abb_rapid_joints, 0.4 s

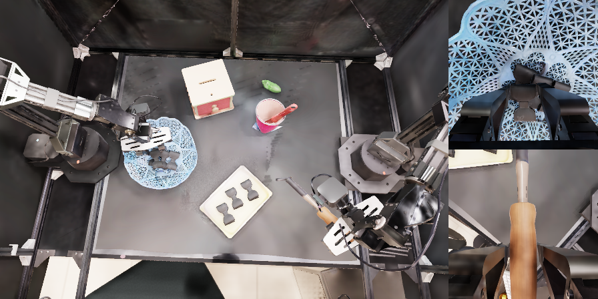R joints 53 -6 9 -8 93 103, -227 -265 232, 15 5 -99, 65 -76 6, 29. L joints 0 -13 56 1 45 -108, 9 252 43, 0 -3 -100, 26 -96 3, 33. Camera -298 9 964, 33 1 -94, 4 -100 0
T_ROB_R: MoveAbsJ [53.2,-5.9,9.3,-8.1,92.7,102.9], vmax, fine, tool0;
T_ROB_R: g_MoveTo 29.1;
T_ROB_L: MoveAbsJ [0.4,-13.5,55.9,1.0,44.6,-107.6], vmax, fine, tool0;
T_ROB_L: g_MoveTo 33.2;

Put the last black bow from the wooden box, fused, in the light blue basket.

T_ROB_R: MoveAbsJ [53.2,-5.9,9.3,-8.2,92.7,102.9], vmax, fine, tool0;
T_ROB_R: g_MoveTo 0.0;
T_ROB_L: MoveAbsJ [0.5,-12.4,57.0,1.0,44.0,-107.2], vmax, fine, tool0;
T_ROB_L: g_MoveTo 15.5;
